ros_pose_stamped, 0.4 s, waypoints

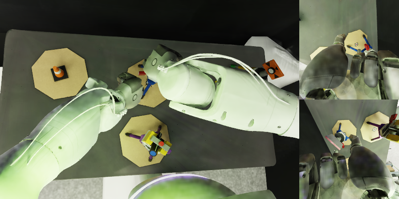R 489 -14 273, 14 -47 -87, -91 -41 8, 67, tips -60 -51 202, -57 -130 201, -29 -73 101, -9 -77 96, 11 -85 87. L 477 104 175, 57 9 -82, 24 -97 6, 66, tips -54 59 199, -53 137 198, -23 80 98, -2 81 92, 15 86 84. Camera 324 163 857, 14 -20 -97, -11 -98 19
right_pose: {position: {x: 0.4894, y: -0.0136, z: 0.2727}, orientation: {x: 0.819, y: -0.514, z: 0.190, w: 0.170}}
right_gripper: {position: 0.0670}
right_thumb: {thumb_x: -0.0598, thumb_y: -0.0506, thumb_z: 0.2019}
right_index: {index_x: -0.0575, index_y: -0.1301, index_z: 0.2012}
right_middle: {middle_x: -0.0291, middle_y: -0.0735, middle_z: 0.1008}
right_ring: {ring_x: -0.0090, ring_y: -0.0768, ring_z: 0.0960}
right_little: {little_x: 0.0105, little_y: -0.0845, little_z: 0.0871}
left_pose: {position: {x: 0.4769, y: 0.1039, z: 0.1752}, orientation: {x: -0.945, y: -0.122, z: -0.302, w: 0.009}}
left_gripper: {position: 0.0662}
left_thumb: {thumb_x: -0.0539, thumb_y: 0.0585, thumb_z: 0.1987}
left_index: {index_x: -0.0531, index_y: 0.1369, index_z: 0.1980}
left_middle: {middle_x: -0.0232, middle_y: 0.0801, middle_z: 0.0982}
left_ring: {ring_x: -0.0022, ring_y: 0.0811, ring_z: 0.0925}
left_little: {little_x: 0.0150, little_y: 0.0857, little_z: 0.0840}

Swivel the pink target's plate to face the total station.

right_pose: {position: {x: 0.4912, y: -0.0167, z: 0.2576}, orientation: {x: 0.820, y: -0.513, z: 0.190, w: 0.169}}
right_gripper: {position: 0.0701}
right_thumb: {thumb_x: -0.0597, thumb_y: -0.0510, thumb_z: 0.2019}
right_index: {index_x: -0.0573, index_y: -0.1297, index_z: 0.2012}
left_pose: {position: {x: 0.4769, y: 0.1038, z: 0.1752}, orientation: {x: -0.945, y: -0.122, z: -0.302, w: 0.009}}
left_gripper: {position: 0.0686}
left_thumb: {thumb_x: -0.0536, thumb_y: 0.0594, thumb_z: 0.1987}
left_index: {index_x: -0.0528, index_y: 0.1363, index_z: 0.1980}
left_ring: {ring_x: -0.0023, ring_y: 0.0812, ring_z: 0.0924}
